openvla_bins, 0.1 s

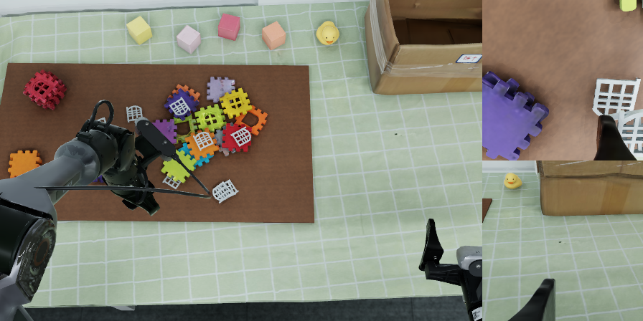R 333 102 805, 6 -73 68, 100 2 -6, 100. L -187 57 964, -1 36 93, 69 68 -25, 30. Camera 971, 0 -34 -94

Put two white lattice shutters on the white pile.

128 128 128 128 128 128 255 128 128 128 128 128 128 45
